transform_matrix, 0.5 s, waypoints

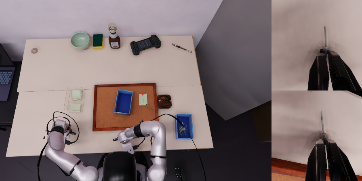R 181 6 13, -1 2 -100, -35 94 2, 4. L 238 329 13, -2 2 -100, 21 98 2, 4. Camera 67 -46 1130, 35 -2 -94, -3 -100 1
right matrix: -0.936 -0.352 -0.009 0.181 -0.353 0.936 0.022 0.006 0.000 0.024 -1.000 0.013; gripper: 0.004
left matrix: -0.978 0.207 -0.015 0.238 0.206 0.978 0.020 0.329 0.019 0.016 -1.000 0.013; gripper: 0.004

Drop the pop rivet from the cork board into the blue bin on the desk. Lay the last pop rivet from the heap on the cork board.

right matrix: -0.942 -0.335 0.000 0.186 -0.335 0.942 0.003 0.000 -0.001 0.003 -1.000 0.051; gripper: 0.000
left matrix: -0.978 0.206 -0.013 0.238 0.206 0.979 -0.003 0.324 0.013 -0.006 -1.000 0.052; gripper: 0.000
